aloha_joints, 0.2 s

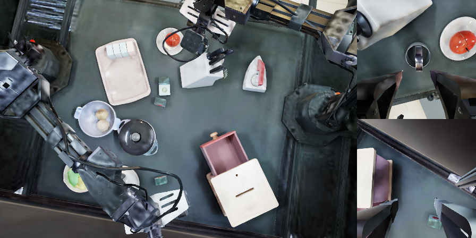R joints -35 33 -39 0 64 25, 346 52 193, 28 42 -86, 55 -81 -21, 49. L joints -22 21 -4 -1 73 -95, -179 61 100, -1 0 -100, -31 -95 0, 43. Camera 165 37 785, -9 -2 -100, -17 99 0
[-0.382, 0.358, -0.063, -0.016, 1.266, -1.665, 0.71, -0.605, 0.583, -0.673, 0.008, 1.113, 0.434, 0.81]

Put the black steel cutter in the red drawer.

[-0.373, 0.352, -0.055, -0.017, 1.258, -1.657, 0.73, -0.605, 0.583, -0.673, 0.008, 1.114, 0.434, 0.82]
